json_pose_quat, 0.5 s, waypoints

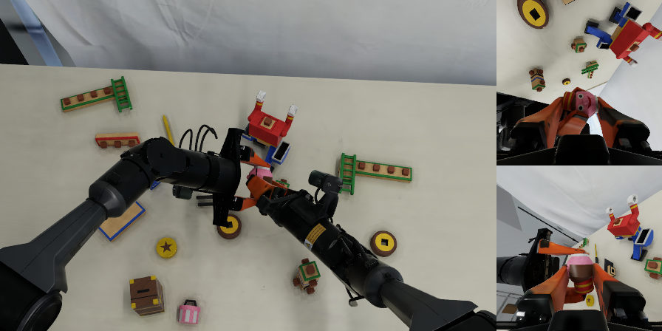R 352 -48 203, 70 68 -20, 28 -53 -80, 42. L 354 -42 204, 19 -72 -67, 91 -12 39, 57. Camera -17 -42 989, 46 2 -89, 4 -100 0
{"right": {"position": [0.352, -0.048, 0.203], "rotation": [0.480, -0.772, 0.076, -0.409], "gripper": 0.042}, "left": {"position": [0.354, -0.042, 0.204], "rotation": [0.378, 0.734, 0.545, -0.150], "gripper": 0.057}}

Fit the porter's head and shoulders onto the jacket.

{"right": {"gripper": 0.000}, "left": {"gripper": 0.072}}
